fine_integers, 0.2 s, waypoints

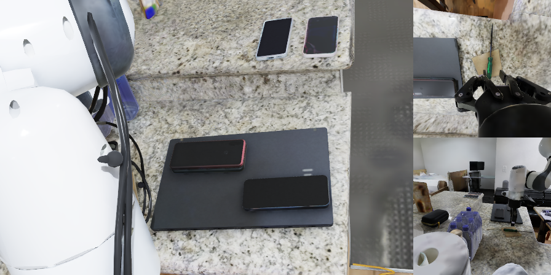R 484 263 78, -1 0 -100, 6 100 0, 44. Camera -144 -184 789, 69 21 -69, 6 -97 -24
48404,26337,7841,-983,-31336,17,4391

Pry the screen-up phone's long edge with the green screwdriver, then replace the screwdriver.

48384,26274,7642,-983,-31346,35,4438
